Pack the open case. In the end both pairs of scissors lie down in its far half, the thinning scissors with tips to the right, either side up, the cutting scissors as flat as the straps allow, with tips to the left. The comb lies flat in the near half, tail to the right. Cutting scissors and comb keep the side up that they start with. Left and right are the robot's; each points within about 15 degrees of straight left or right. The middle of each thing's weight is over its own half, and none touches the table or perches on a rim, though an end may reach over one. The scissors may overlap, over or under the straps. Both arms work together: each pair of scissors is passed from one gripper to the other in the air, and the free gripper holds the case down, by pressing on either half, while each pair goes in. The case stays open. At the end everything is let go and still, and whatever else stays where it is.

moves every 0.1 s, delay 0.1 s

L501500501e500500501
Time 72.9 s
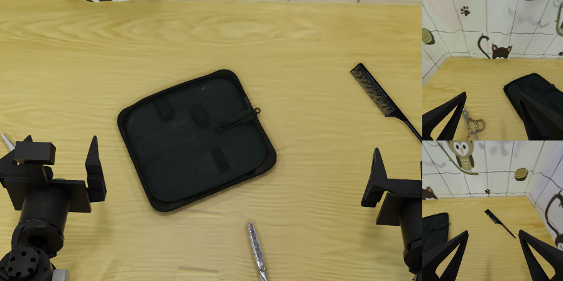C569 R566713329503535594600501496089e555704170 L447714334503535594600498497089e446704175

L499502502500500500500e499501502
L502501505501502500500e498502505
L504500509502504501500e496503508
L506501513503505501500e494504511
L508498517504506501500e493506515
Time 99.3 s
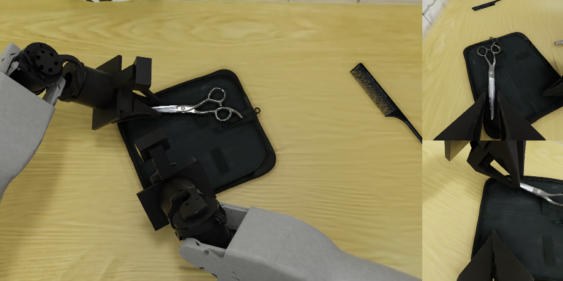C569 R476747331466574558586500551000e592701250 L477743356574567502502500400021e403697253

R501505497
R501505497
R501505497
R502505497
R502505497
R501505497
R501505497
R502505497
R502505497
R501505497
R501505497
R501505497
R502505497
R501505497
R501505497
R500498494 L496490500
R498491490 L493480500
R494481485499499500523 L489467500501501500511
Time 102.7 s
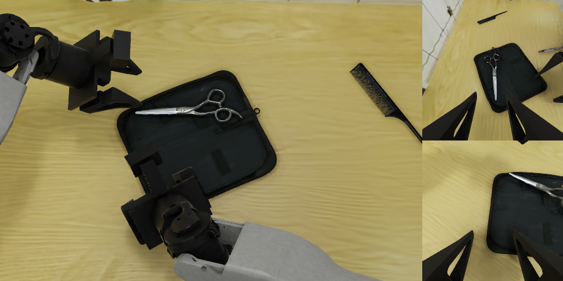C569 R475741322467578554586500552070e591702246 L471726357574568502502500400052e397693254

R496488507502501502500
R497488507503501502500
R497488507503501502500e499500502
R497488505502500502500e498500501
R496487504502500503500e498501498
R497487503503501503500e499502495
R497486501503501504500e499503492
R497486500503500505500e499504489
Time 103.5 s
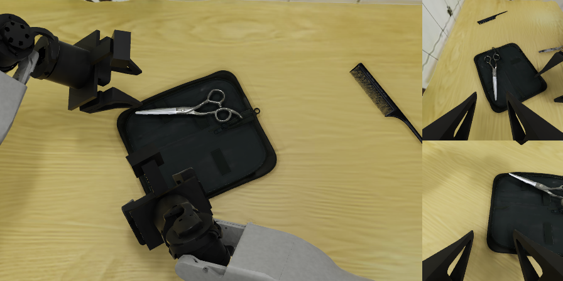C569 R475741321466577554586502552070e591703243 L471726357574568502502500400052e397693254

R498486499503500505500e499504486
R500487499503501504500e499505484
R501487497502501504500e500505482
R501487496502500505500e500505480
R502486496503500506500e501504478
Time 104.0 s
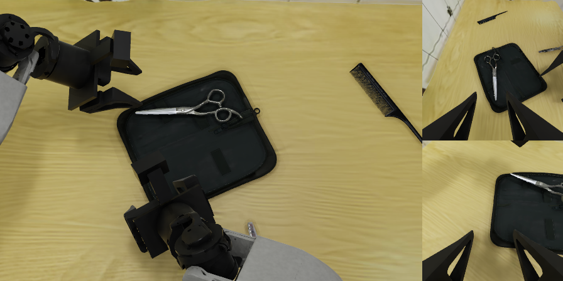C569 R475739318460574554585507552070e591705234 L471726357574568502502500400052e397693254

R505487495503501505500e502504476
R507488494503501504500e502503475
R507487494503501504500e501503473
R509487495503501504500e501503472
R511488494503502504500e502502471
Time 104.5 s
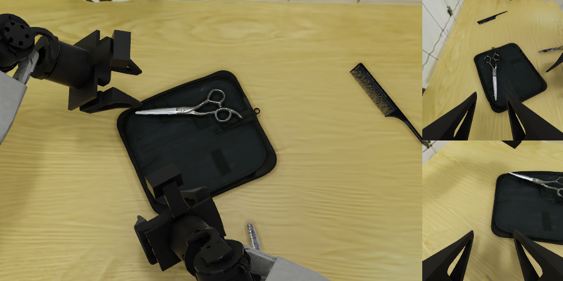C569 R479737314456570556585511552070e592707221 L471726357574568502502500400052e397693254

R512488493503502504500e502500470
R513488493503501503500e502500469
R515489493503501502500e502499469
R517489493503501502500e503497469
R518490492503501502500e503496468
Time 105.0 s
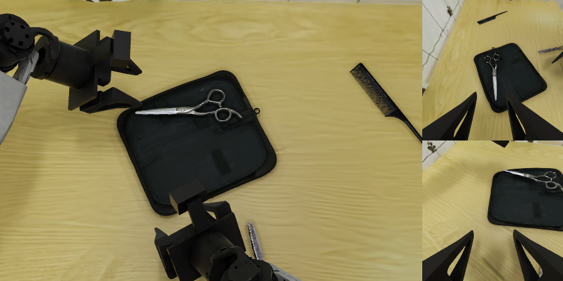C569 R486735309454568558585513552070e593706205 L471726357574568502502500400052e397693254

R519490491503502501500e503495468
R519491491503501500500e503494469
R519490491503501500500e503493470
R521490492503501499500e503492471
R521491491503501499500e503492471
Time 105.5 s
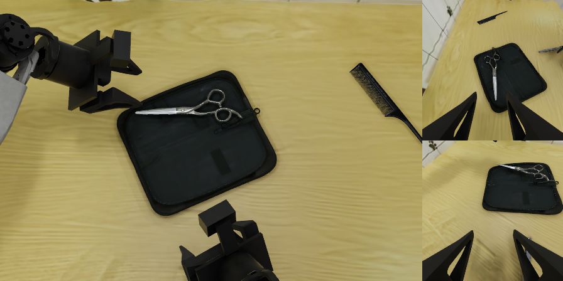C569 R496735302456567559585511552070e594703190 L471726357574568502502500400052e397693254

R520491491503501499500e503491472
R520492491503501499500e503490473
R520491492503500498500e502490475
R520491492503500498500e502490477
R519491493502501498500e502490479
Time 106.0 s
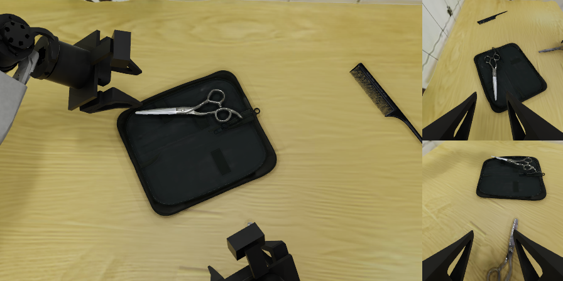C569 R506735295458568559585507552070e596698176 L471726357574568502502500400052e397693254

R517491493502501498500e502491481
R516491495503500498500e502491483
R515491496503500498500e502492484
R514491497502500497500e501492486
R512490498503500498500e501494489
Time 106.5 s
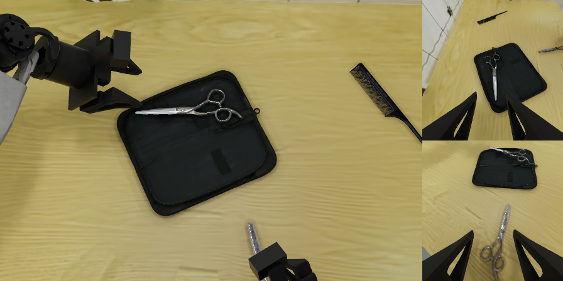C569 R514736289460571558585504553070e597693167 L471726357574568502502500400052e397693254

R510489500503501499500e501494491
R509491501503501499500e501496493
R506490504503500499500e500498496
R505490506503500499500e499500499
R503489508503501500500e499501500
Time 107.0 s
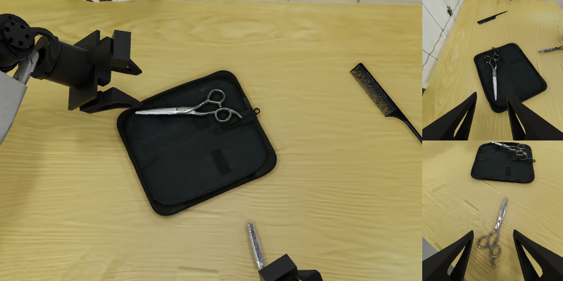C569 R517736286462572558584502554070e597691163 L471726357574568502502500400052e397693254

R502490509503501500500
R501490509504501500500
R501490509504501500500
R501490508503501500500
R502490509503501500500
R502490509504501501500
R501490509504501501500
R501490508503501500500
R501490508
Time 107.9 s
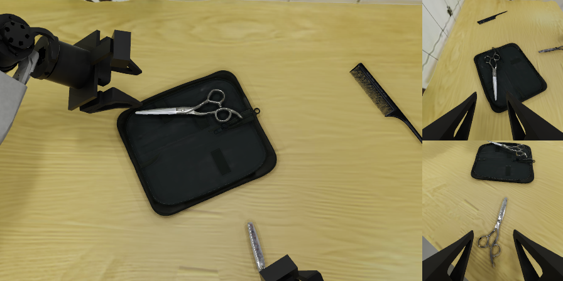C569 R517736286462572558584502554070e597691163 L471726357574568502502500400052e397693254

R501490509503501500500
R502489510504501500500
R502490509504501500500
R501490509503501501500
R501495514503501501494
R500501518503501502494
R500509524503501503490
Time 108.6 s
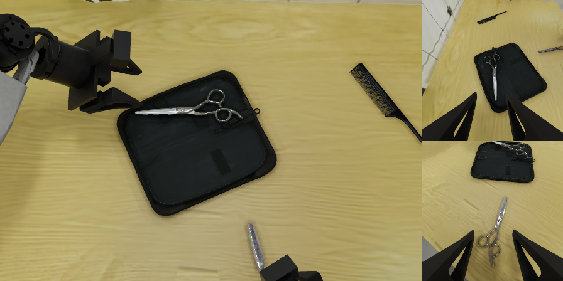C569 R517737286461572557584502554064e597691164 L471726357574568502502500400052e397693254

R499513527503501504494
R500510527503501504490
R500506524503501503493e500509518
R500497518503501502500e502505513
R500491513503500501500
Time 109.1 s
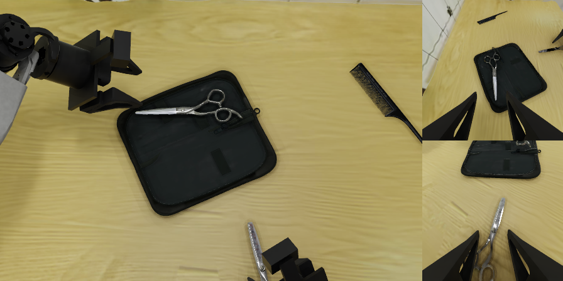C569 R516746294458570557584507554050e596695169 L471726357574568502502500400052e397693254

R501490510503501500500
R501490509503501500500
R501490509504501501500
R501490509504501501500
R500490508503501500500
R500490508
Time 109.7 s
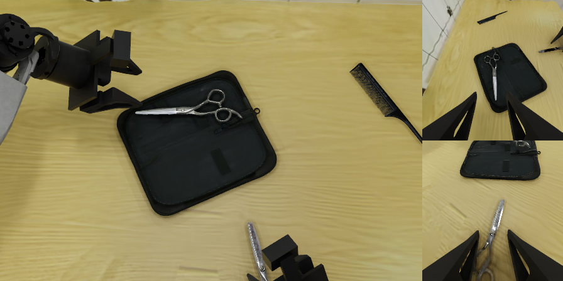C569 R517746294458570557584507554050e597695170 L471726357574568502502500400052e397693254

R501490509503501500500
R501490509503500501500
R501490509503500501500
R500490510503501500500
R500490509503501500500
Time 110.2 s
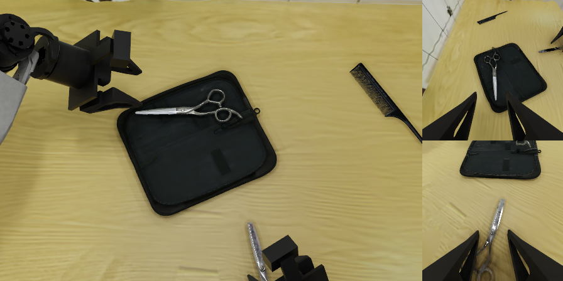C569 R517746294458570557584507554050e597695170 L471726357574568502502500400052e397693254

R500489509503501501500
R500493510504501501500
R499497510504501501500
R499499510503501500500
R499499509
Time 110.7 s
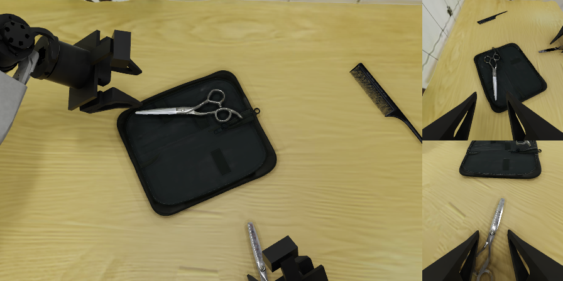C569 R517748293458570557584507554050e597695170 L471726357574568502502500400052e397693254

R498497510503501500500
R499497510503501500500
R500497509e502502506
R501497508e503501506
R501496508
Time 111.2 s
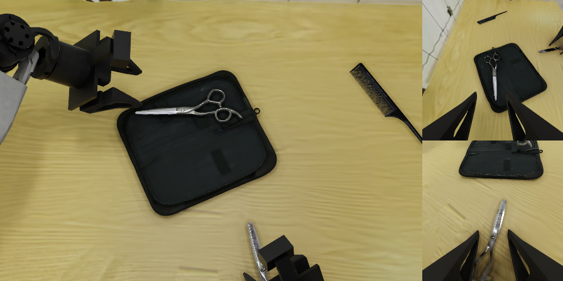C569 R515748295458569559585506553050e596696171 L471726357574568502502500400052e397693254

R503496507
R503496507
R503497507
R503496508
R503496508
R503496508
R503496507
R503497507
R501497506
R501497506
R502497506
R502497505
R501497505
R501497505
R502497505
R502497505
R501497505
R501497504
R501497504
R500497503
R500497503
R501497503
R501497503
R500497503
R500497503
R500497503
R501497503
R501497503
R500500501500500500500
R500502500499499500500
R500503499
R501504498498500500500
R501504499
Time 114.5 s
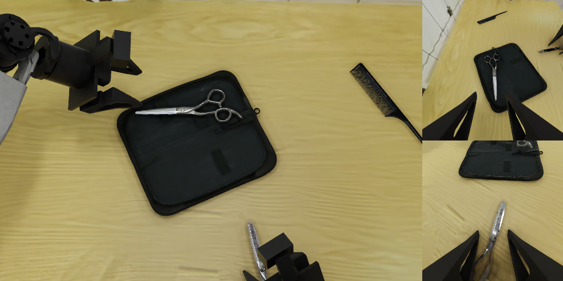C569 R515748295457569558584507554050e597696172 L471726357574568502502500400052e397693254

R501504499
R501504499
R501504498
R501504498
R502504498
R502504499
R501504499
R501504499
R501504498
R501504498
R502504499
R502504499
R501504498
R501504498499500499460
R501504498499500499460
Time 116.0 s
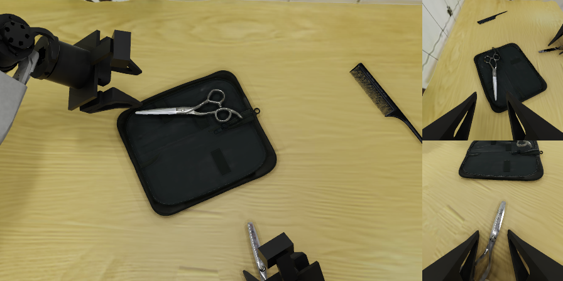C569 R516748296458569559584507553035e597696172 L471726357574568502502500400052e397693254

R500503498499500500466
R504503501500501498486
R505503502500501498489
R505504502500501498489
R505504501500501498489
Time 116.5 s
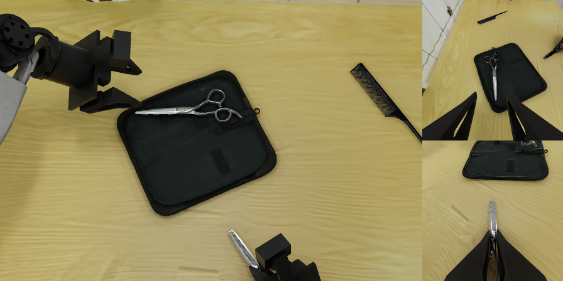C569 R514748295455569557583509555012e597696172 L471726357574568502502500400052e398694255

R505504501
R505504501
R505503502
R505503502
R505503501
R505503501
R505503501
R505503501
R505503502
R504503501
R504503501
R504503501
R504503501
R504503501
R504490502 L504497500497500496500
R504477502 L508494500494499492500
R501461512503501507490 L516491500490499486500
R492447520506500518490 L520489500488498483500
R491452529508500523490 L522487500487498482500
R491463533509500524490e499505511 L523487499486498481500
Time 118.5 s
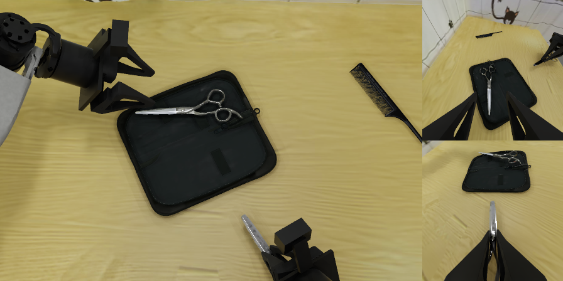C569 R518734302449560562583518552012e597696173 L479721356587548493502482402052e404696256

R492470534508501525490 L523488500486498481500
R493471534508501525490 L523488500486498481500
R492468535509501526490 L523487500486498481500e518506503
R491467535510501526490 L523487500486498481500e516505502
R492467536510502525490 L520489500487499483496
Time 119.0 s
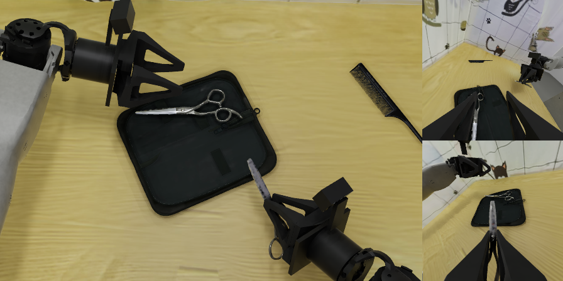C569 R517724319433526569572543554012e592701179 L491712355598513487494457410052e416701257

R494467536509502525490 L520490500487498483500
R494466535510501526490 L522486500486498481500
R494465536510501526490 L524487498486499481500
R495466536510502525490 L524490497486499481500e525509493
R495465536510502525490 L523491497486498481500e524508491
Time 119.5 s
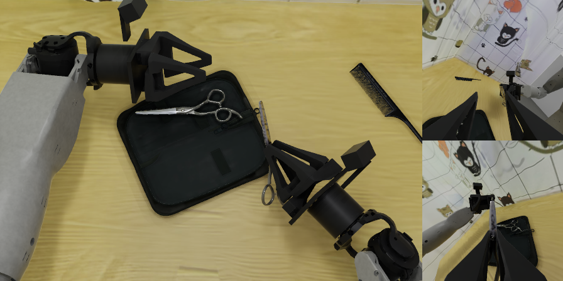C569 R518714336433488573553561559012e579708190 L500704356597479492480441422048e427704256

R495466533510501524490 L519491499487498483500
R495467531509501522490 L519493498488499484500
R496472522507501516490 L514494499491499489500
R497477514506501511490 L512497499494499493500
R497481505505500506490 L504500500497499497500
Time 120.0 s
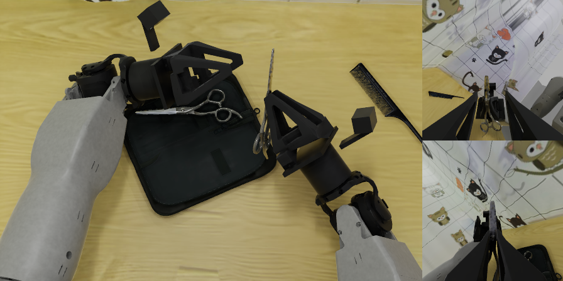C569 R518704349442462572535568565012e567712202 L509700355590457499467433434048e437707252

R499487501504500503490 Le496500500
R499488499503500502490 L498501501e493499501
R499488499503500502490 L497501501
R499488499503500502490 L499502501
R498488498503500502490
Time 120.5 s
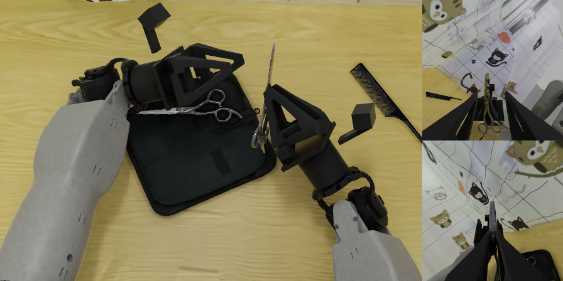C569 R518705349443461572535568564012e566713203 L507700356590456501467432434048e438708251

R499488498503500502490
R499488498503500502490
R499488499503500502490
R499488499503500502490
R499488499503500502490
R498488498503500502490
R499488498503500502490
R498490498
R498490499
R498490499
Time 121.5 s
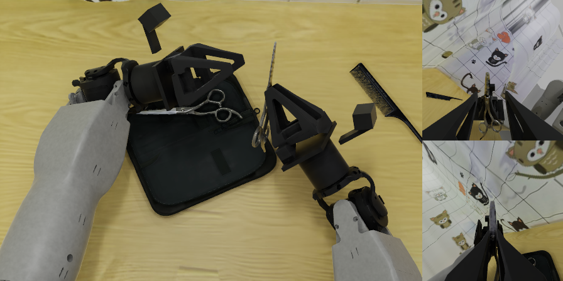C569 R518704349443460572534568565012e566713203 L507700356590456501467432434048e438708251

R499493499
R499494499
R499494499
R499496499
hold
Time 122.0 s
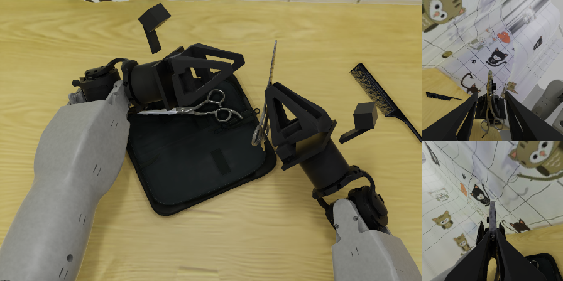C569 R518702349443459571534567566012e565713203 L507700356590456501467432434048e438708251

hold
hold
L510497499
L521494498501500499500
L526492498501500498500
L530490497501500497500
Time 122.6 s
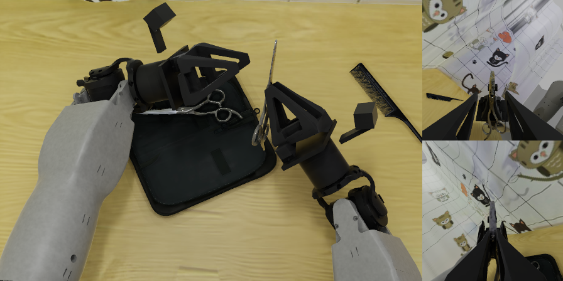C569 R518702349444458571534567566012e565713203 L512699356590456502468432434048e440708251

L523492498501500498494
L515494499501500499493
L508497499500500500493
L504498500
L502499500500500500460
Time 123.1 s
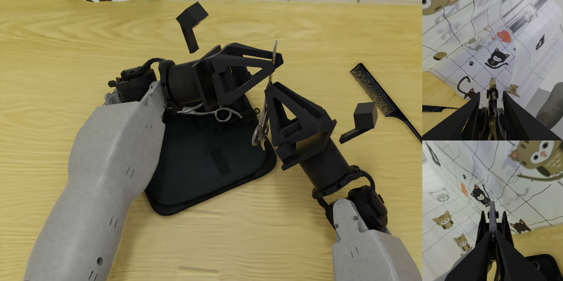C569 R518702349444458571534567566012e565713203 L521696355589454501466434433039e446708251

L500499500500500500461
L499500500500500500477
L499501501500499500488
L500500501500500500488
L500500500500500500488
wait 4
R500499500500500500524
R500500500500500500524
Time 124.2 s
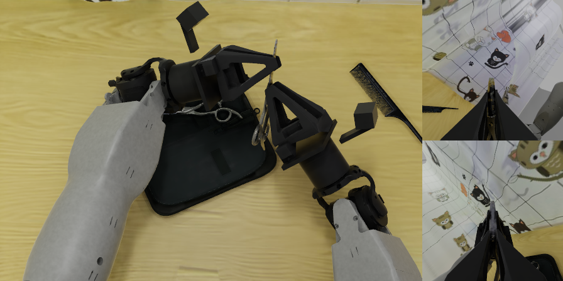C569 R518702349444458571534567566016e565713203 L521696355589454501466434433013e446708251

R500500500500500500519
R501503502
R501503502
R501504502
R501504502
R514508491
R527513481
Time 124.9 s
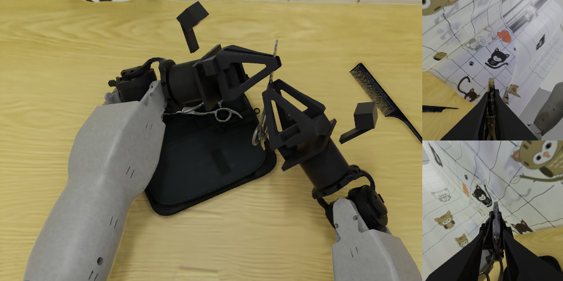C569 R518700348443456570532566568034e567712202 L521696355589454501466434433013e446708251

R519522476498499490500
R506531478497497482500
R488528484498495477496 L499504501502501505490
R479521491498494477500 L498508501505502509490
R475519494499494476491 L494512502509502516490
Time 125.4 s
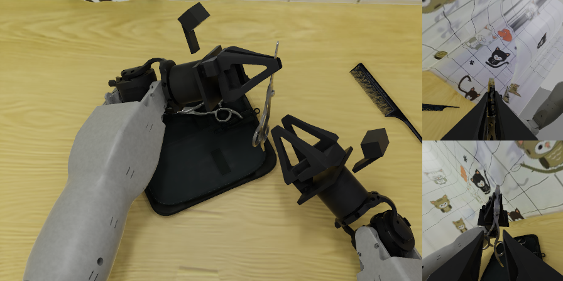C569 R518712337429475566545558569030e578710196 L522700353591459499469433432013e443708252

R476518495499495476494 L489513504512503521490
R478519496499495477491 L487512506513504522490
R478519495500494477494 L487511508513503522490
R478520496500495476491 L488512507513503522490
R479518497500495476495 L490514504513504522490
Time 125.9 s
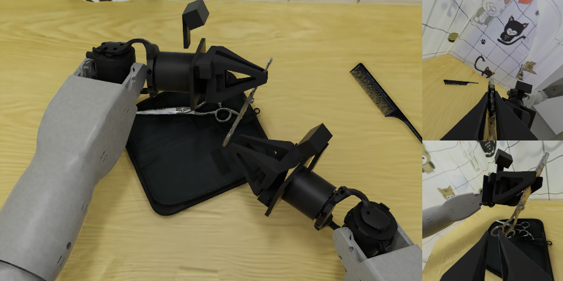C569 R503721334419508558556538573015e586708201 L517709354599497488488441420013e429703259

R478517497500495476494 L489514504512504522490
R479517497500495476500 L489512505512504522490
R479517498500495477491 L490511506513504522490
R479517499501495477494 L489512507513503522490
R479517500501496477500 L488512506512503521490
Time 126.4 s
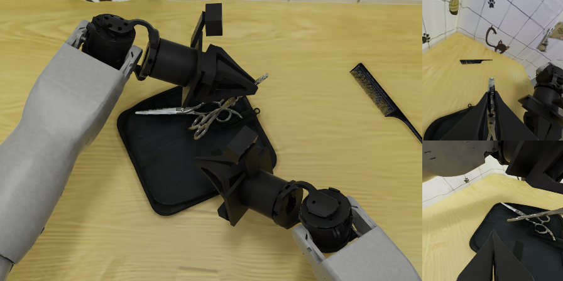C569 R487733329424546546558515580000e589708213 L513720355589542485503461408013e417697267

R480516500501496477500 L489512505512504522490
R484511502501497481500 L489513505512504522490
R488507504502498486500 L490510507513504522490
R496512505502500493500 L489510507513504521490
R503520506501501497500 L489511507512504521490
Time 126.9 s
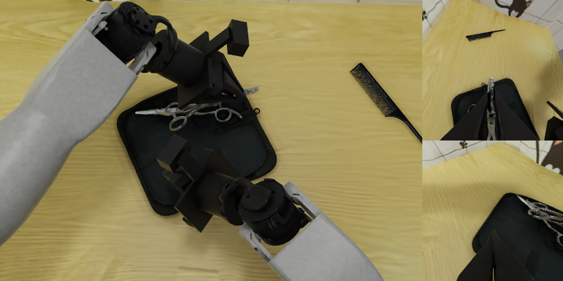C569 R478737327433562541554502584000e587709222 L509729355568573490506482402013e411691272

R506524504 L490510507511503520490
R506522503 L491508507511503519490
R505517501 L494503506508502513490
R506516500 L496499506505501507490
R508515500 L498499504503500503490
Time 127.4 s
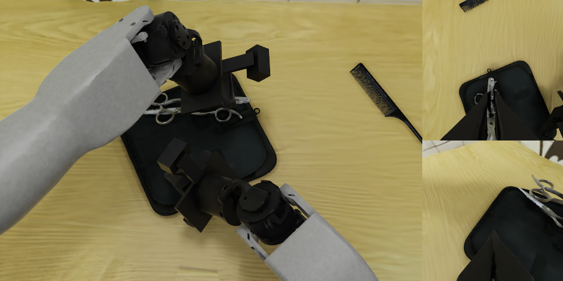C569 R480745328434562542554502584000e586709222 L506735356546589499503497400013e408686277

R508514499 L497498504
R507509500 L498497503
R506507501 L499497502
R506507502 L499498502
R506506502 L499498502
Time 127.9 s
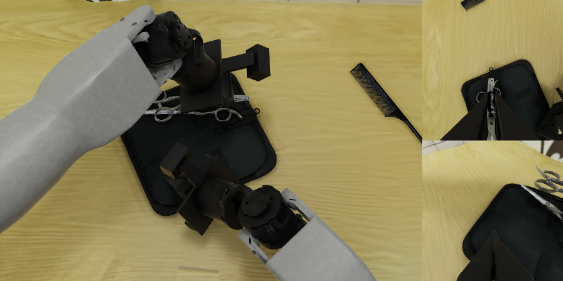C569 R480746327433562542554502584000e586709221 L505735357545589501503499400013e408686277

R506506502 L499498502
R506506502 L499498502
R506506502 L499498502
R506506502 L500498502
R505506502 L500498502
R505505501 L500499502
R505505501 L500499501
R505505501
R505505501
R505505501
R505505501
R504505501
R503505500
R503504500
R503504500
R503504500
R503504501
R503504501
R503504500
R503504500
R503504500
R503504500
R503504500 L500511500
R502504500 L500521501
R503504500 L500520500
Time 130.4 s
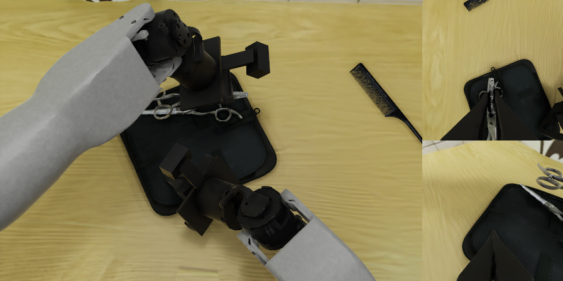C569 R480746327434562543555501584000e587709221 L504736359544590503504501400013e408686277

R503504500 L500515498
R503504500 L503509495
R503504500 L503507496
R503504500 L502505498
R502504500 L501503498
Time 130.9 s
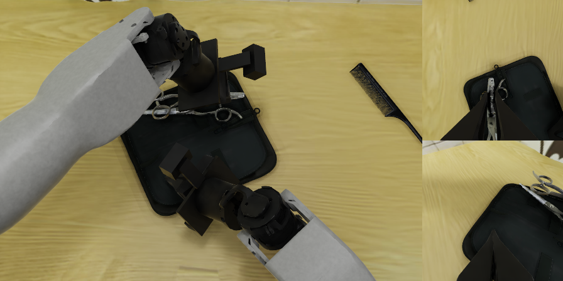C569 R480746327434562543555501584000e587709221 L504739360544590503504501400013e409687277

R503504500 L501503497499500500514
R503504500 L501503497499500500514
R503504500 L501503498499500500512
R503504500 L501503498
R503504500 L501503497
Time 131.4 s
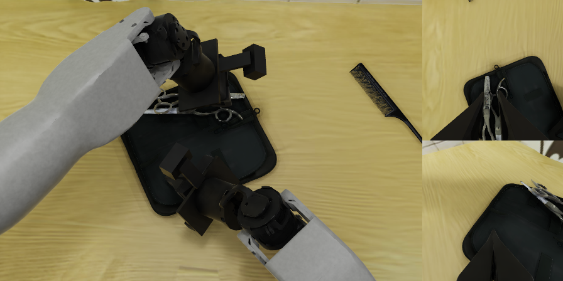C569 R480746327434562543555501584000e587709221 L504739360544590503504501400025e409687277

R502504500 L501503497
R502504500 L501503497
R503504500 L501503497
R503504500 L501503497
R503504500 L501502498
R503504500 L500502499
R502504500 L500502499
R502504500
R503504500
R503504500
R503504500
R503504500
R503504500
R503504500
R503504500
R502504500 L500499503
R503504500 L501498506500501500500
R503504500 L505498508
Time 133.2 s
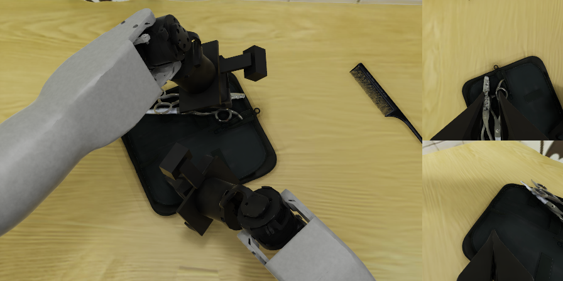C569 R480746327434562543555501584000e587709221 L505741359544590502504500400025e410687277

R502504500 L509499507501502500500
R502504500 L507499506
R503504500 L504500505
R503504500 L500502503
R502504500 L499503502
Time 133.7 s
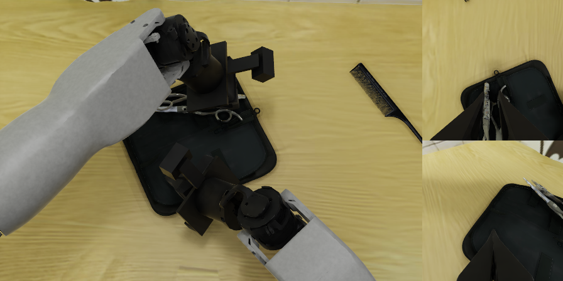C569 R480746327434562543555501584000e587709221 L507743360544590501502499400025e413687278

R503504500 L499501502
R503504500 L498499503
R502504500 L499499502
R502504500 L499499502
R503504500
R503504500 L499499502
R503504500
R503504500
R503504500
R502504500
R502504500
R503504500
R503504500
R503504500 L500498500
R503504500 L500496501
R502504500 L500497503
R502504500 L501498504
R503504500 L501500504
